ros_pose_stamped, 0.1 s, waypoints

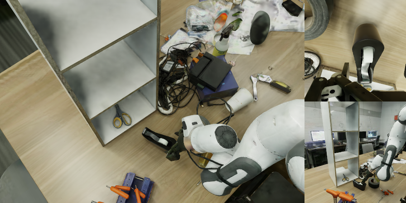R 556 -13 113, 42 17 -89, -38 93 0, 88. Camera 361 236 1115, 35 -28 -89, -63 -78 -1
pose: {position: {x: 0.5560, y: -0.0128, z: 0.1129}, orientation: {x: -0.187, y: 0.954, z: 0.047, w: 0.228}}
gripper: {position: 0.0878}

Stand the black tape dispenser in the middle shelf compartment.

pose: {position: {x: 0.5716, y: -0.0118, z: 0.1194}, orientation: {x: -0.191, y: 0.948, z: 0.049, w: 0.249}}
gripper: {position: 0.0884}
